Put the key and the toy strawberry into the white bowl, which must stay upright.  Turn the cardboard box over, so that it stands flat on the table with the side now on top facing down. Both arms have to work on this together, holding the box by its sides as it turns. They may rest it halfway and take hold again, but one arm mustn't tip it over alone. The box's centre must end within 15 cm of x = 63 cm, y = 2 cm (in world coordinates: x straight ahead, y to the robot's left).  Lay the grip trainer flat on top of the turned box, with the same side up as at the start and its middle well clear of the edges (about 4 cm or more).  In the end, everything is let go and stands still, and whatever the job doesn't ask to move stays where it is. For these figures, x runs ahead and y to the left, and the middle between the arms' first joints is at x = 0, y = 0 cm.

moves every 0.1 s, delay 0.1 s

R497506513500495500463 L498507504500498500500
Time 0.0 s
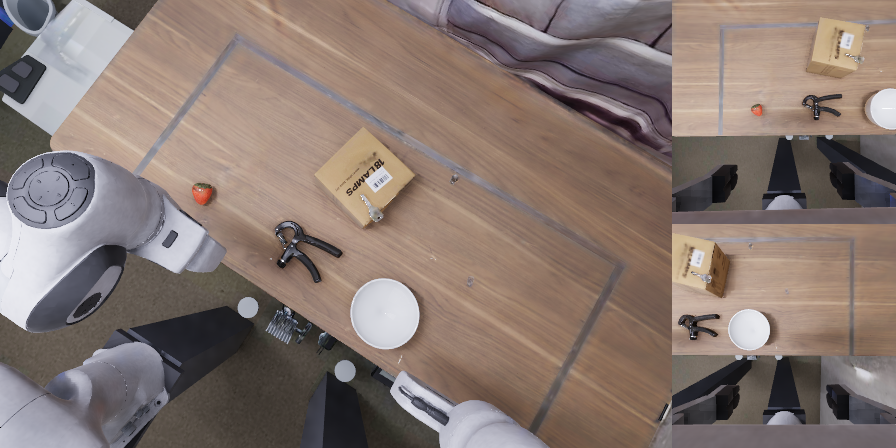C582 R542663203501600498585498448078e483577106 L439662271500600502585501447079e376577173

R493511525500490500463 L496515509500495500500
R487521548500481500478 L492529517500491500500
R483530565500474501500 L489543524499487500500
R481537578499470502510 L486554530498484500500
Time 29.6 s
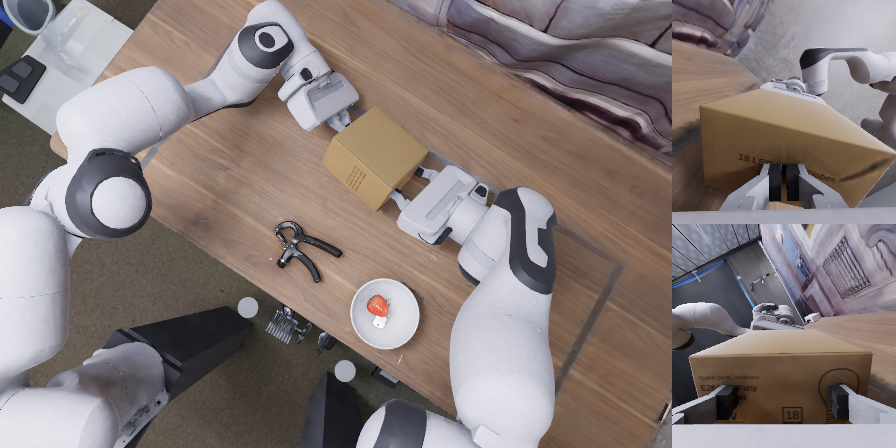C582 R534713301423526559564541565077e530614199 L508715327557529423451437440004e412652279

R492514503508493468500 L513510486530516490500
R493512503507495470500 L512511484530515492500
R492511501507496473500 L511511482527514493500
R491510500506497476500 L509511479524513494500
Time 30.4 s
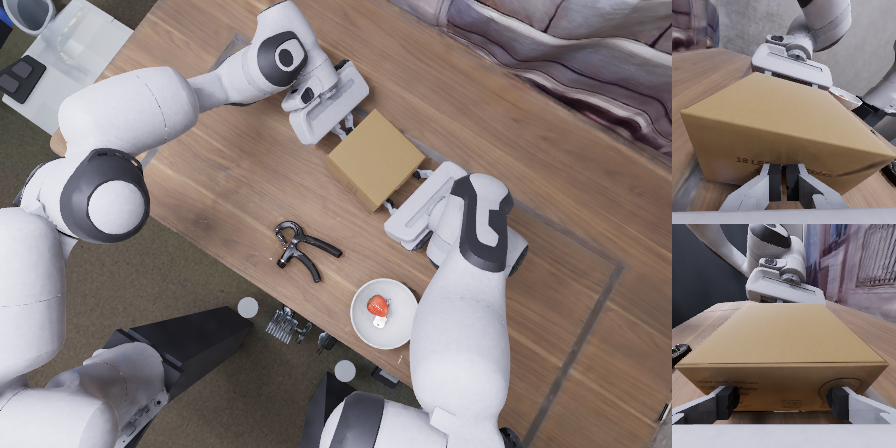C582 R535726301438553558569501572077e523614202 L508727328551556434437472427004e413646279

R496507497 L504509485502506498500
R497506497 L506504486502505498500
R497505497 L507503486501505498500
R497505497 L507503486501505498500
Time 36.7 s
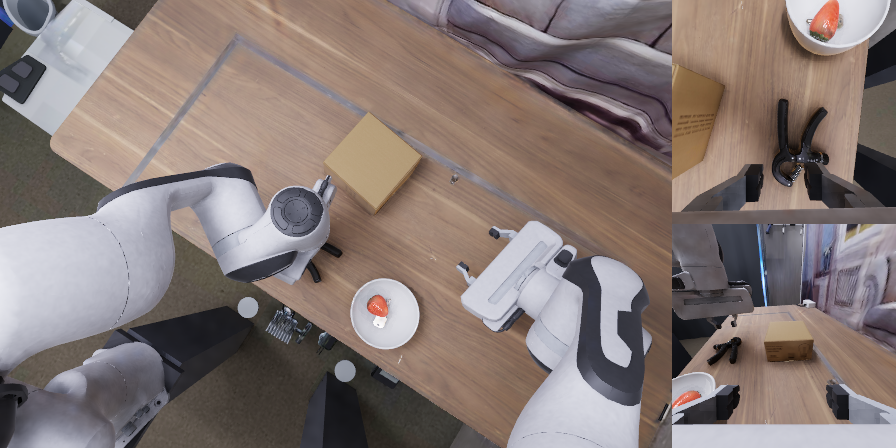C582 R565698266439553558569500572077e529591178 L487713273500600500458500409035e416581232

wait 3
L504511499
L509521497
L514535495
L518545493
L517542495
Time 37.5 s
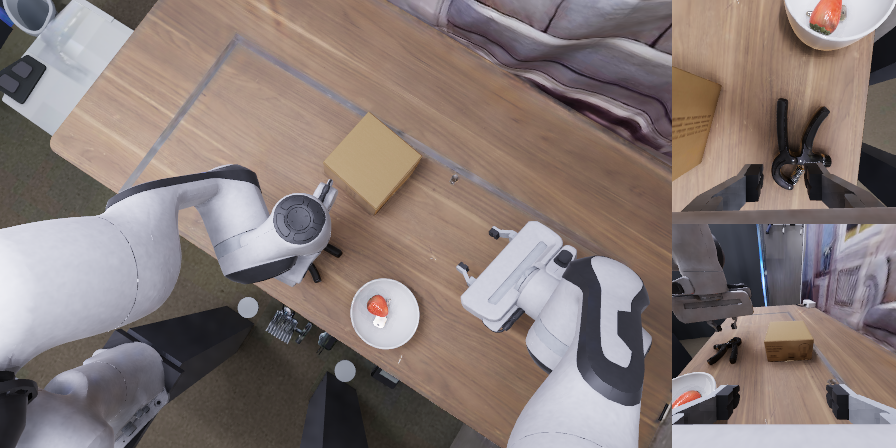C582 R565698266439553558569500572077e529591178 L488718271500600502457502410035e418583234

L515541499
L513537504
L511531506
L510529505
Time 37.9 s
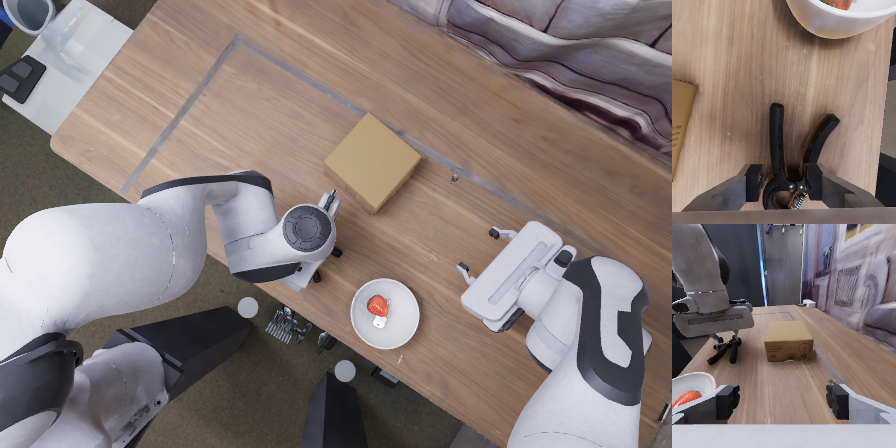C582 R565698266439553558569500572077e529591178 L489727270500600501457500410035e423588240

L510526505
L510523504
L509521504
L509518504
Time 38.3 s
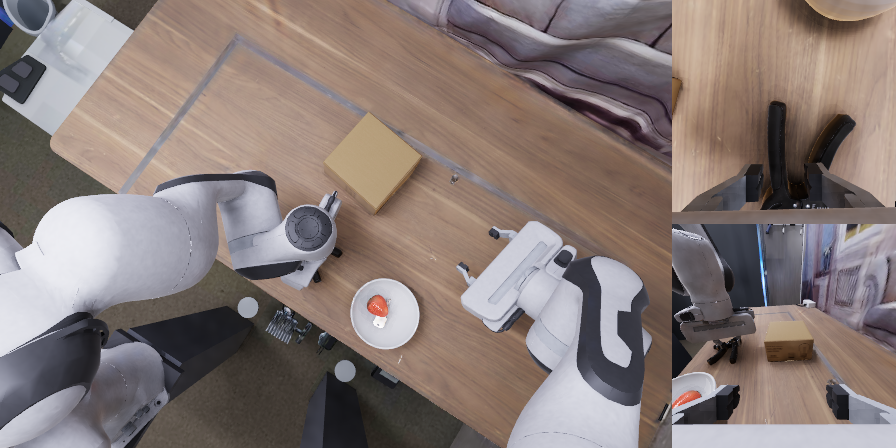C582 R565698266439553558569500572077e529591178 L490732270500600500457500410035e426591243

L508518504
L508518504
L508518503
L508516503
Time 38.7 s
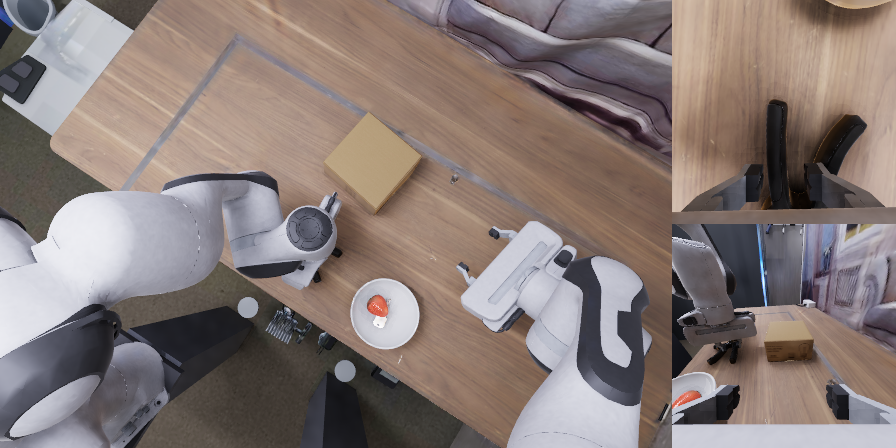C582 R565698266439553558569500572077e529591178 L490735270500600500457500410035e428593244

L508514503
L508512503
L508510503
L508509503
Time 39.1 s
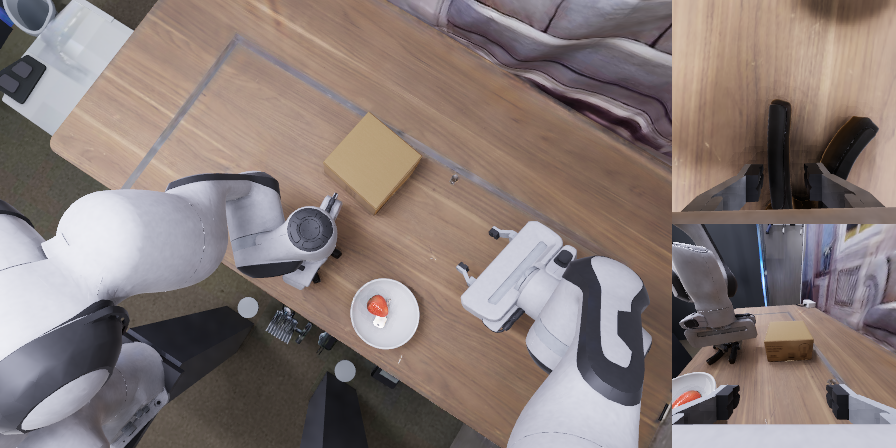C582 R565698266439553558569500572077e529591178 L490736270500600500457500410035e429594245

L507509503
L506508503
L505506502
L503504502
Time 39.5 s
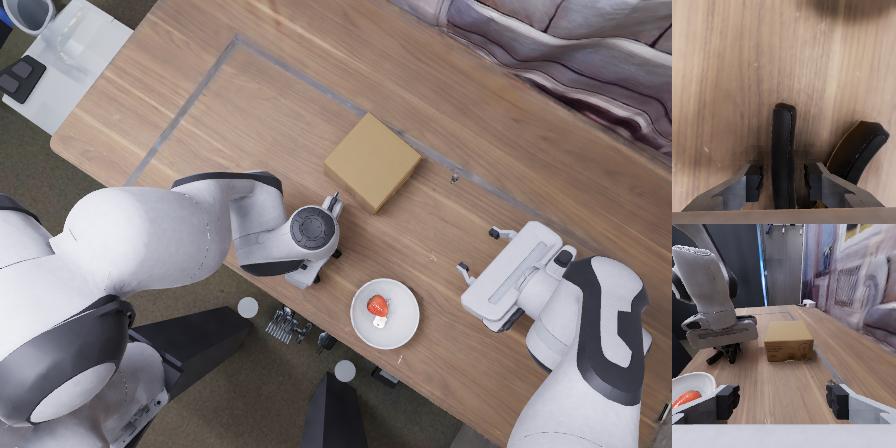C582 R565698266439553558569500572077e529591178 L491738270500600500458500409035e429595246

L502502502
L502502501
L502502501
L502502501
L502502501
L502502501
L501502501
hold
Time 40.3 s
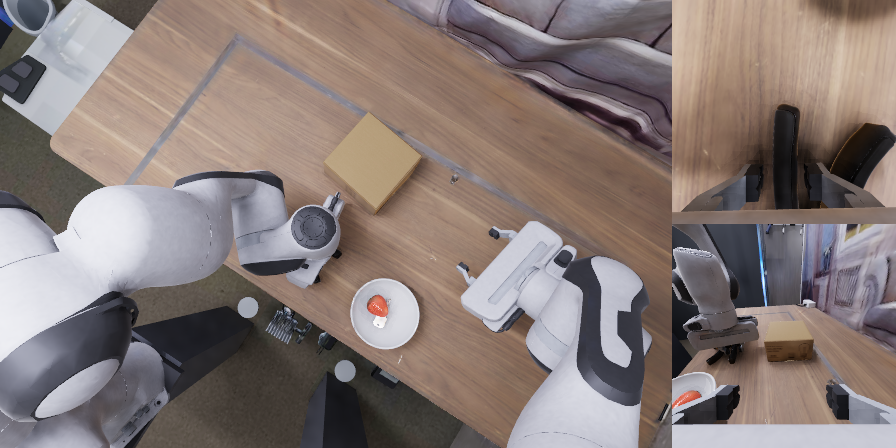C582 R565698266439553558569500572077e529591178 L492738271500600500458500409035e430596246

hold
hold
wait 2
L500499500500500500494
L500499500500500500494
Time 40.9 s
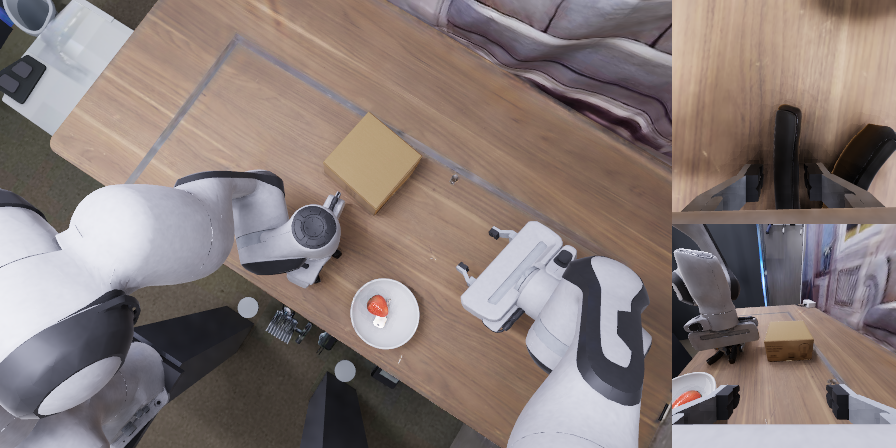C582 R565698266439553558569500572077e529591178 L492738271500600500458500409027e430596247

L500499500500500500489
L500499500500500500489
L500499500500500500494
L500499500500500500490
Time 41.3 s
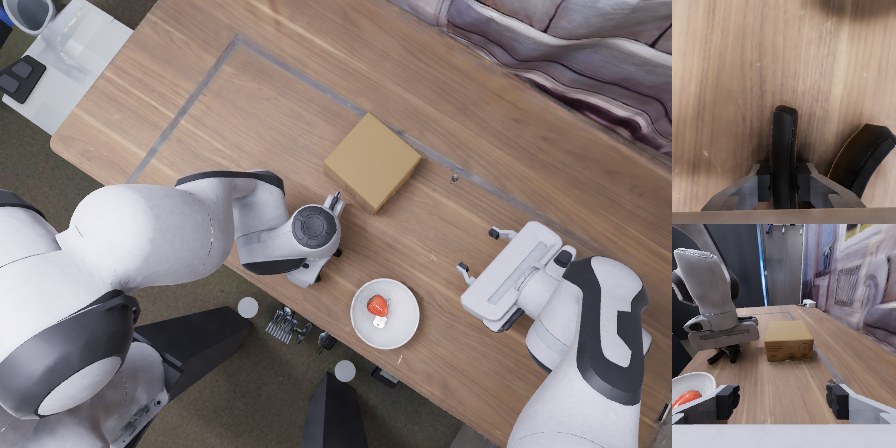C582 R565698266439553558569500572077e529591178 L492738271500600500458500409019e430596247

L500500500500500500494
L500500500500500500494
L500486500500500500494
L500472500500500500504
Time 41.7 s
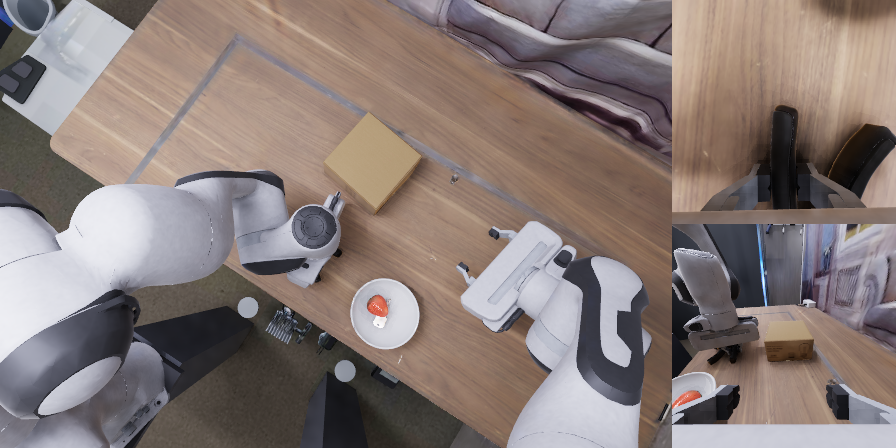C582 R565698266439553558569500572077e529591178 L492738271501600500458500409019e428595246

L500447500
L497424500
L497410506
L496405510501501503500
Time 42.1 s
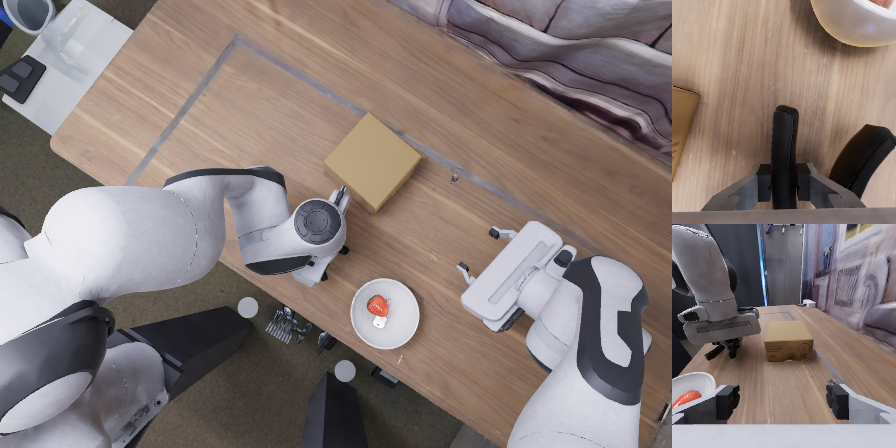C582 R565698266439553558569500572077e529591178 L497724272504600499460501408019e424590242

L507425526501500504500
L520449540500499504500
L534474553498499503500
L545492561495498502500
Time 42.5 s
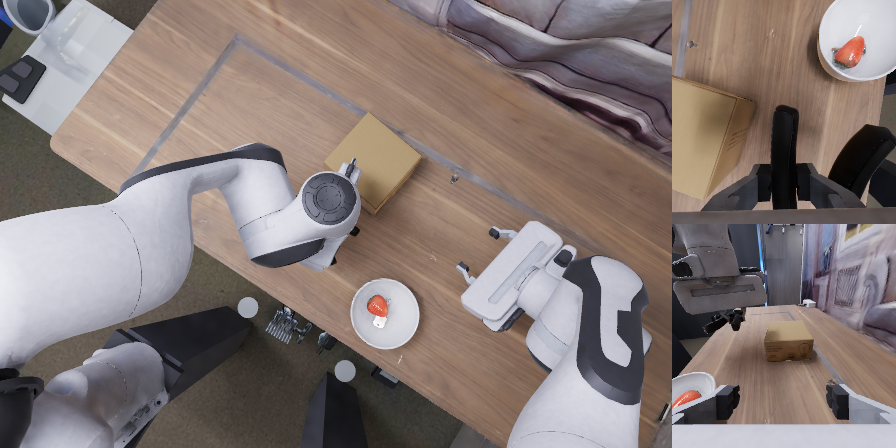C582 R565698266439553558569500572077e529591178 L503703285502600505463505407019e420585238

L551504566494498502500
L555510568494498503500
L555513565495499503500
L554512561496499503500
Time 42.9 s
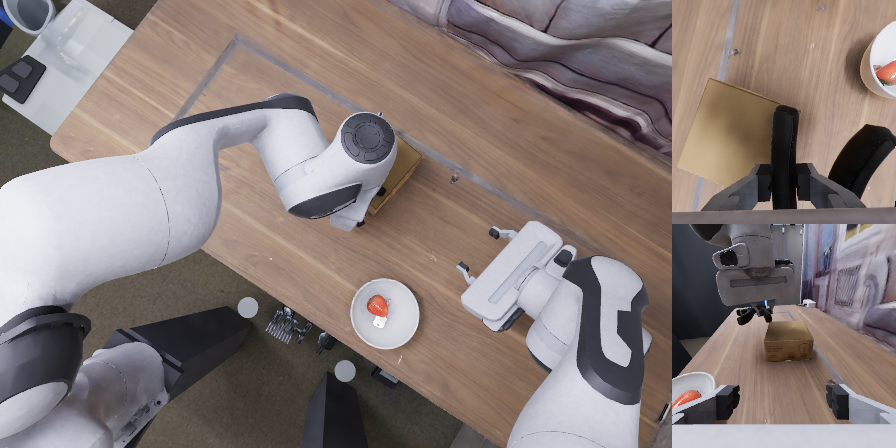C582 R565698266439553558569500572077e529591178 L515703302502600503468503405019e426594246

L546519550497500502500
L538524540497501502500
L526528526497502502500
L517528516497502502500
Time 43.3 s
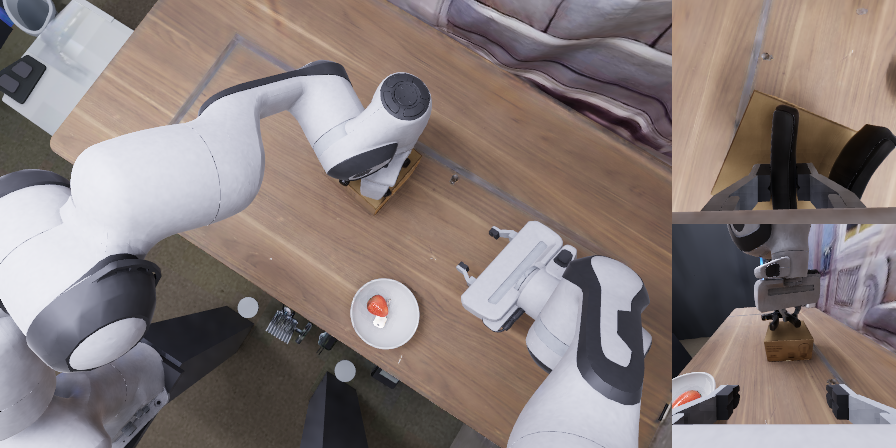C582 R565698266439553558569500572077e529591178 L526710315502600502470502404019e434607255

L510522509498503502500
L506516505498503502500
L505506503499503501500
L503503502499503501500
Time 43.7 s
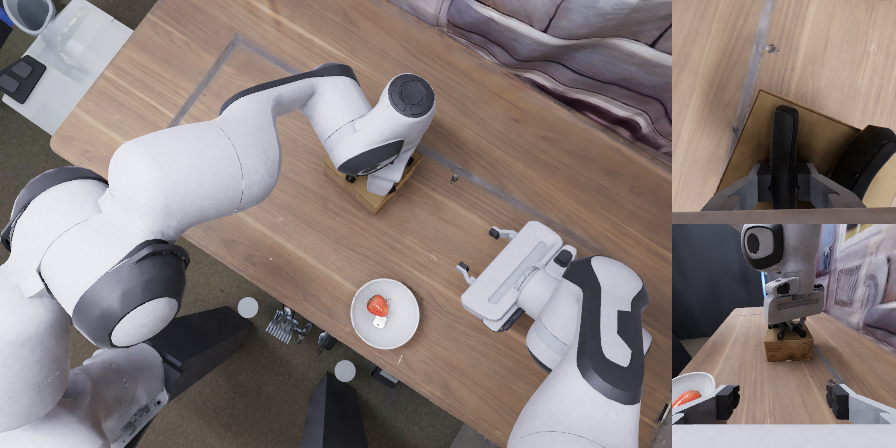C582 R565698266439553558569500572077e529591178 L528717316501600501471501404019e437614257

L502503501499503501500
L502503501499503501500
L502503501499503501500
L502503501499503501500
L502503501499503501500
L502503501499503501500
L501503501
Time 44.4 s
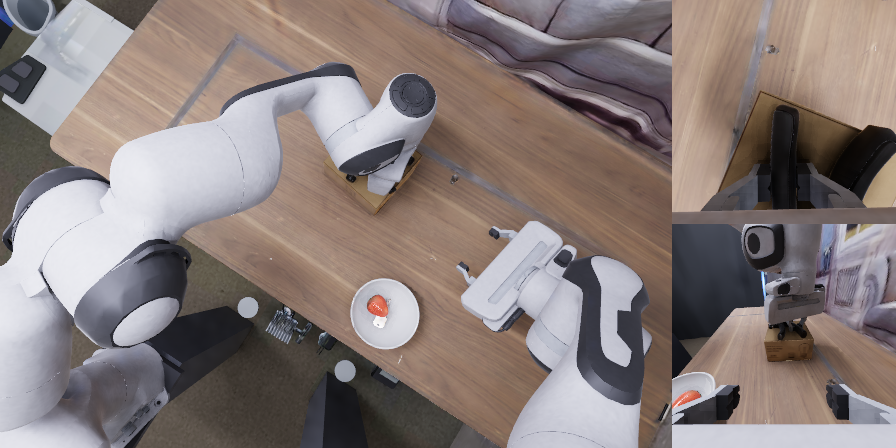C582 R565698266439553558569500572077e529591178 L528717316501600501469501405019e437614257

L501503501
L500503501
L500503500
L500503500
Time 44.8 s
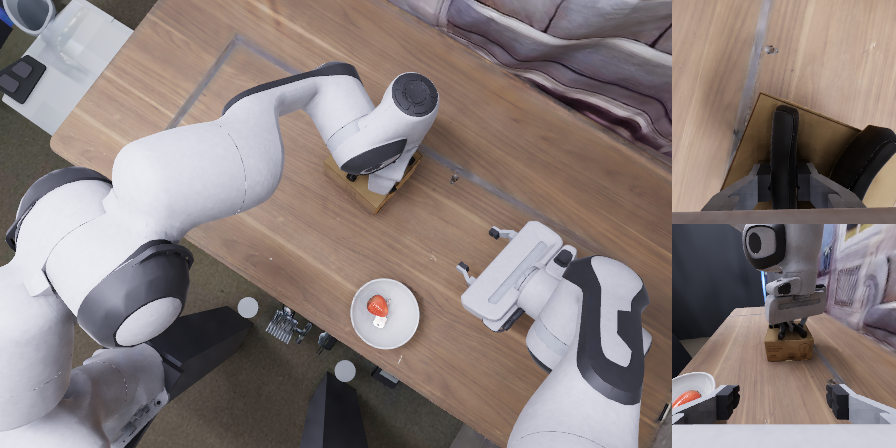C582 R565698266439553558569500572077e529591178 L529717317501600501469501405019e437615258

L499503500499500501517
L500503500499500501517
L500502500499500501513
hold
L499498499
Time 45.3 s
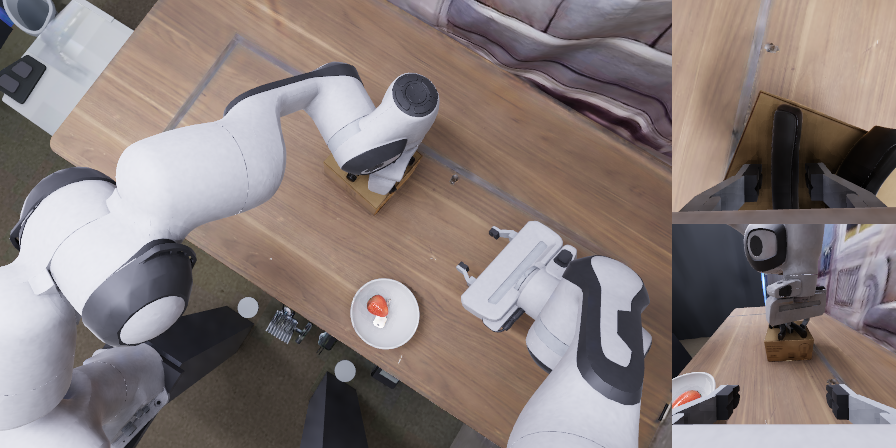C582 R565698266439553558569500572077e529591178 L529718317500600501469500405035e438616258

L499498500
L499498500
L499498500
L499485500
L499473500
L495450500
L491430499
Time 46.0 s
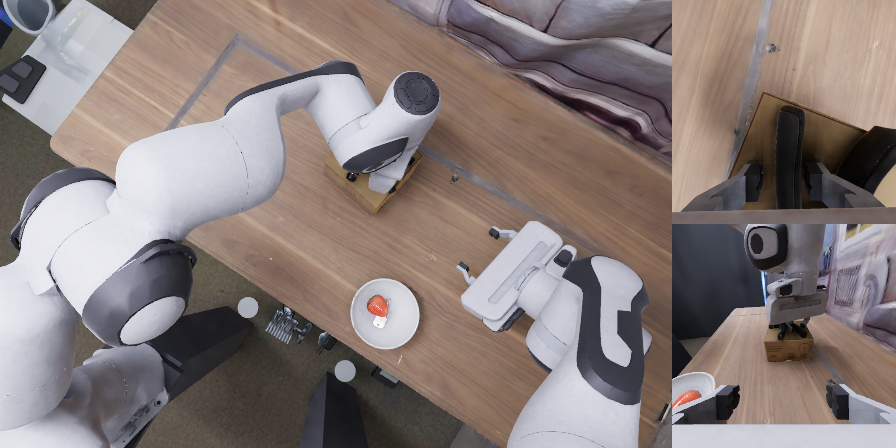C582 R565698266439553558569500572077e529591178 L529713318500600502469501405035e436613257

L469427500
L447433501
L425452501497501499500
L411469499496500500500
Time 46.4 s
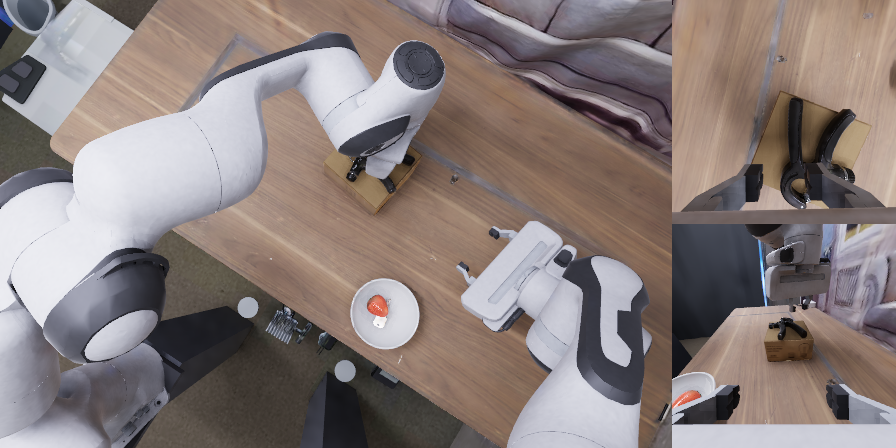C582 R565698266439553558569500572077e529591178 L521698323500600503468503405035e431605255

L407479496496500500500
L410483494497500498500
L419484491
L427485489
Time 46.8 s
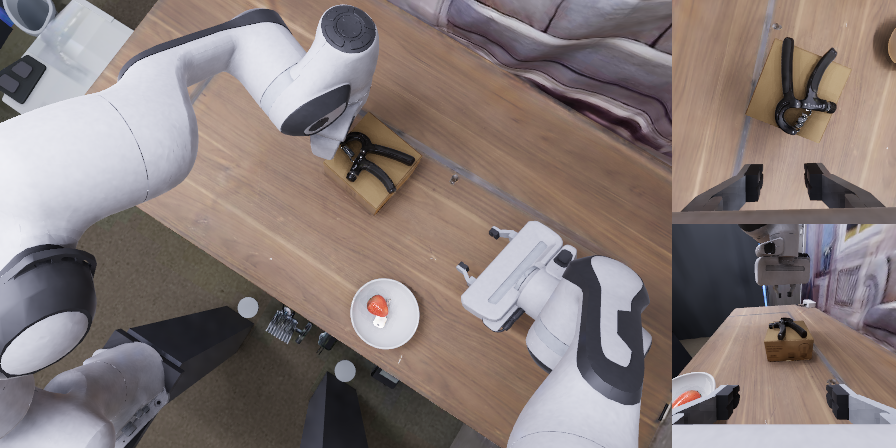C582 R565698266439553558569500572077e529591178 L496694328498600500468500405035e419595252

L439486487
L448487486
L461489485
L469490484
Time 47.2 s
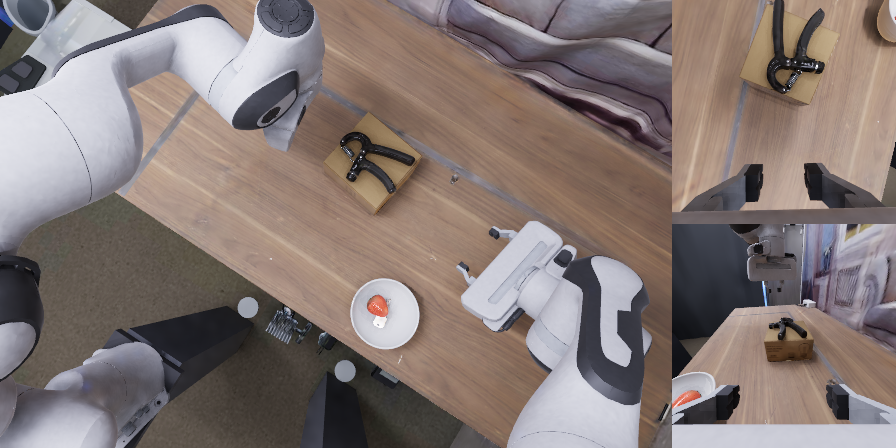C582 R565698266439553558569500572077e529591178 L481692330498600500468499405035e412589249

L480492484
L488494484
L492495484
L494495485
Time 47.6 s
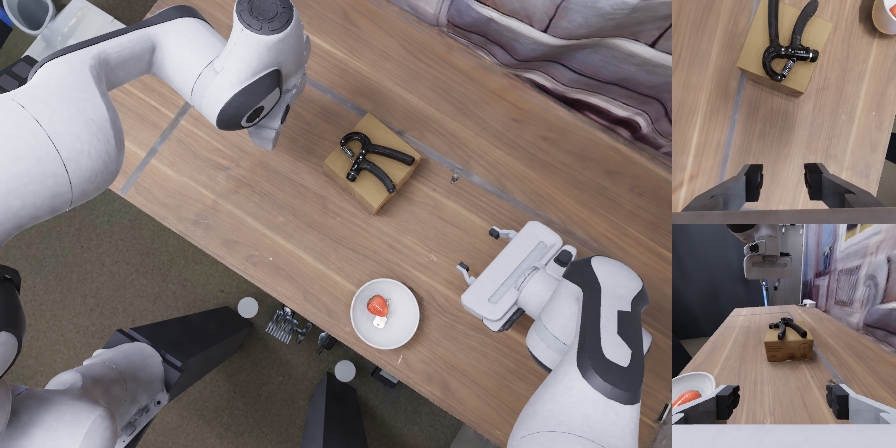C582 R565698266439553558569500572077e529591178 L477691330498600500468499405035e410587247

L494495485
L494495486
L494495486
L494495486
L494494487
L494494487
L493495487
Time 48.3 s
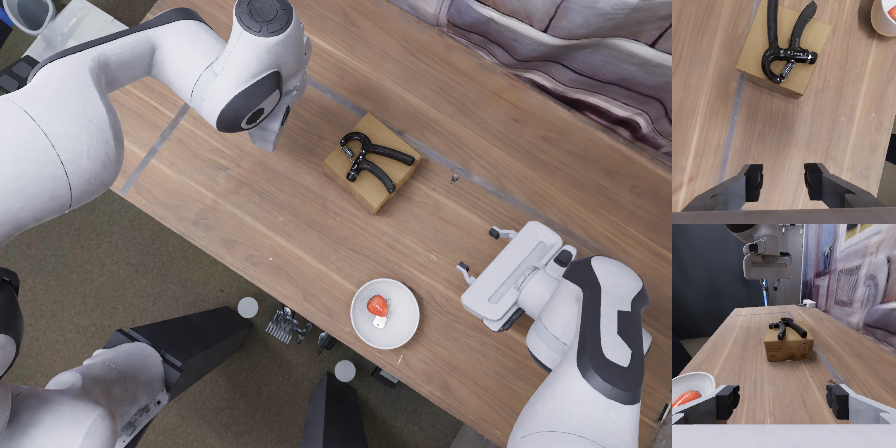C582 R565698266439553558569500572077e529591178 L477690329499600500468500405035e410587246

L493498488
L494499488
L494500489
L494500489
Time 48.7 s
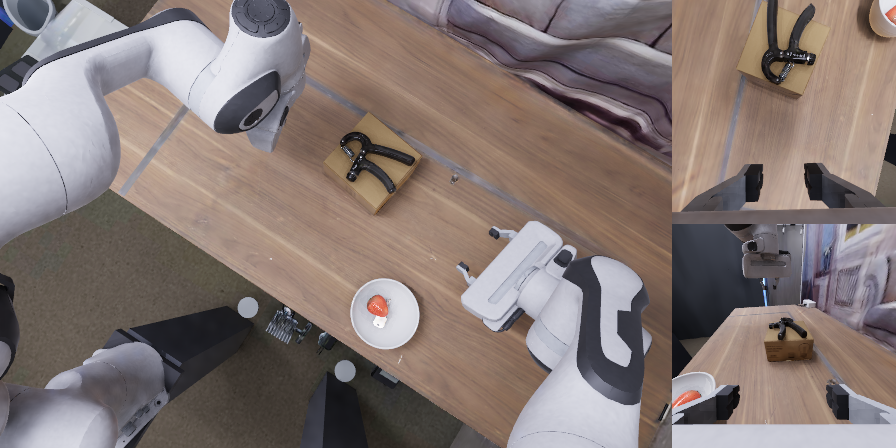C582 R565698266439553558569500572077e529591178 L477690329499600500468500405035e409586245

L494500489
L494500489
L494500489
L495499489
L495499491
L496498494
L497499496
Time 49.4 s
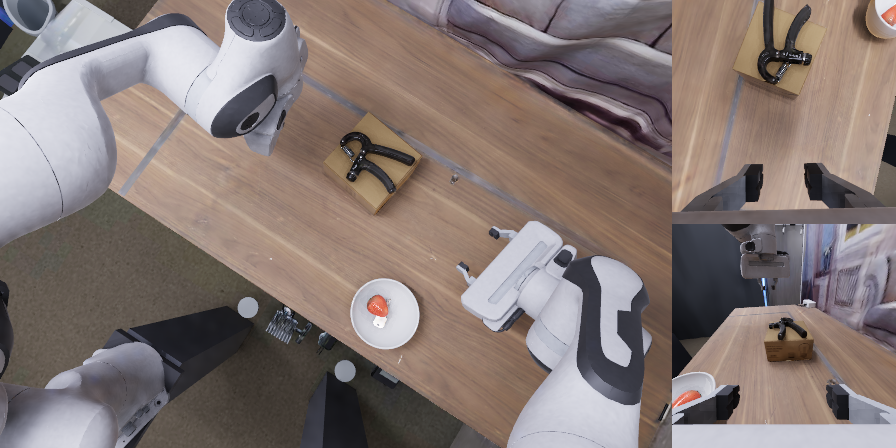C582 R565698266439553558569500572077e529591178 L476690327500600500468500405035e409585244

L498499496
L499500497
L499500497
L499500497
L499500497
L499500497
L499500497
L499500498
L499500498
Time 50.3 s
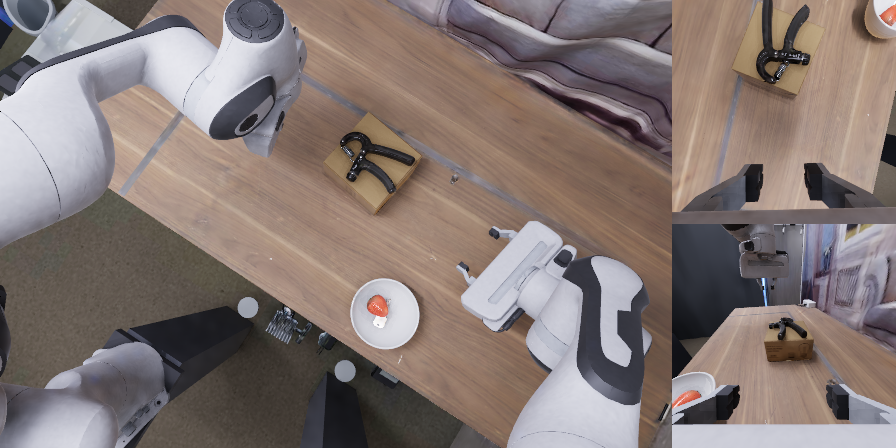C582 R565698266439553558569500572077e529591178 L476690327500600500468500405035e409585244

hold
hold
hold
hold
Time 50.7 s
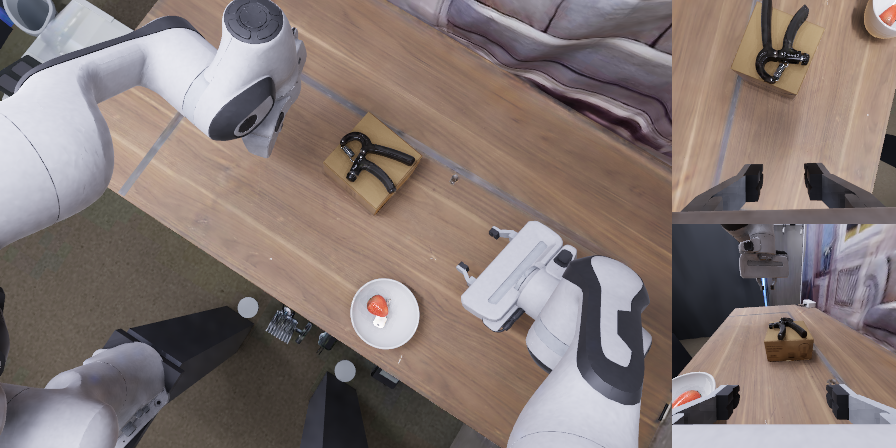C582 R565698266439553558569500572077e529591178 L476690326500600500468500405035e409585243

hold
hold
hold
hold
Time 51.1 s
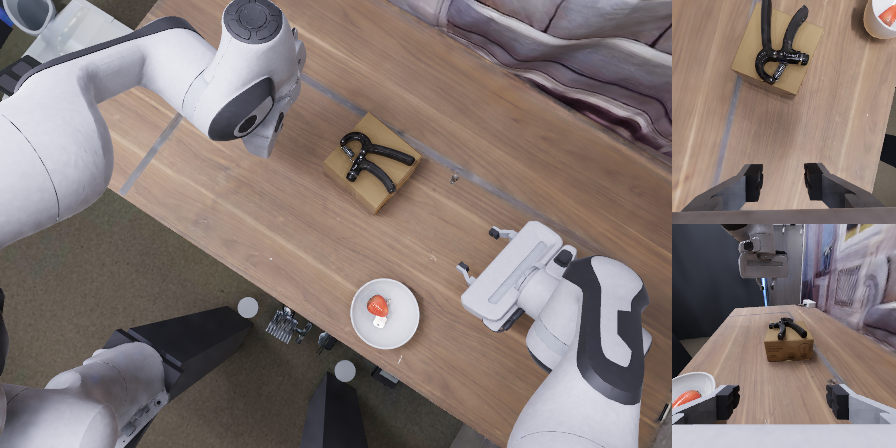C582 R565698266439553558569500572077e529591178 L476690326500600500468500405035e409585243

hold
hold
hold
hold
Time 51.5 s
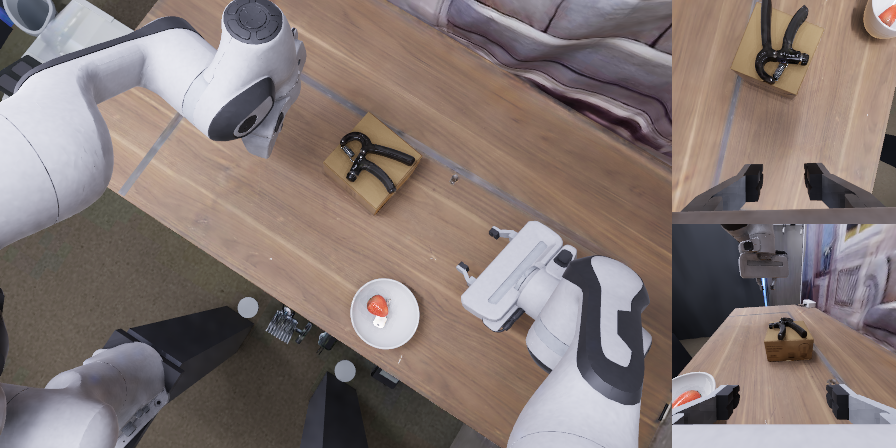C582 R565698266439553558569500572077e529591178 L476690326500600500468500405035e408585243

done
